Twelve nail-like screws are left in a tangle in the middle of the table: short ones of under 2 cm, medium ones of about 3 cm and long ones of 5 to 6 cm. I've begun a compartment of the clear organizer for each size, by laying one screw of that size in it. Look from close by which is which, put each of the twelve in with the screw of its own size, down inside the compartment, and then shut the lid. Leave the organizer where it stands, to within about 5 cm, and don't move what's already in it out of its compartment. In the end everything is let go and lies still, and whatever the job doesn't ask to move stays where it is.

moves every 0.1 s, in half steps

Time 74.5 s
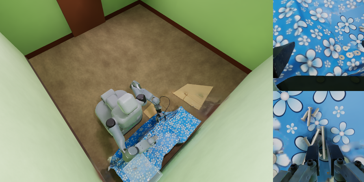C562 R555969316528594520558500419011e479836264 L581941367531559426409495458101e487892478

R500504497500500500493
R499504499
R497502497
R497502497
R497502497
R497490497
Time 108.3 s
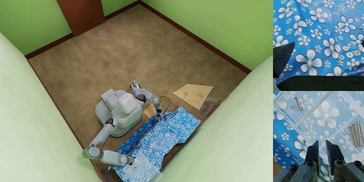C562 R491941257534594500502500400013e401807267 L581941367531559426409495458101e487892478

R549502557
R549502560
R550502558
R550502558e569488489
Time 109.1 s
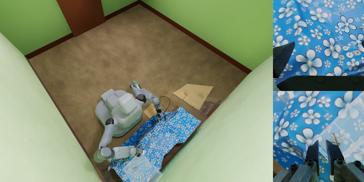C562 R512942277534594500501500400013e426804262 L581941367531559426409495458101e487892478

R550508558
R550510558
R550512555
R550514552500500500500
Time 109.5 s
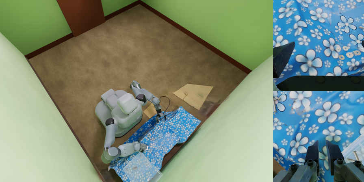C562 R522944288534594501501500400013e441806262 L581941367531559426409495458101e487892478

R551516551
R550518552
R550520550
R550520550500502500500
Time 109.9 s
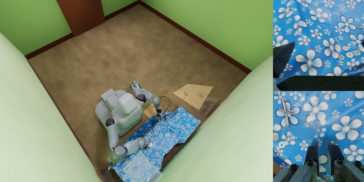C562 R532948298534594500500500400013e456810262 L581941367531559426409495458101e487892478

R550522550e559544499
R550522552e554554497
R548524554
R550524552
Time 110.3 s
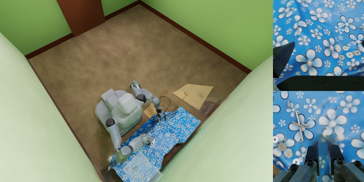C562 R542952308534594500499500400013e468819263 L581941367531559426409495458101e487892478

R550522550e548560503
R550522550e541570499
R545522551
R539518543501502501500
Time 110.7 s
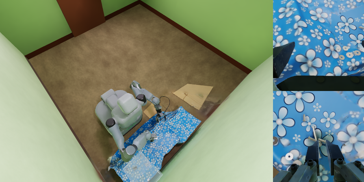C562 R552956317534594500499500400013e477830264 L581941367531559426409495458101e487892478

R531514531e520558499
R518508516e498560485
R512508519
R515506519
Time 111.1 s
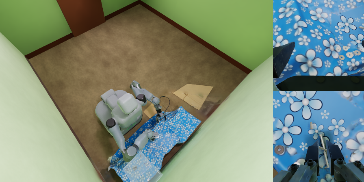C562 R556958321534594500498500400013e479839264 L581941367531559426409495458101e487892478

R514506518e504540498
R511506512e497546492
R509508514
R511504512
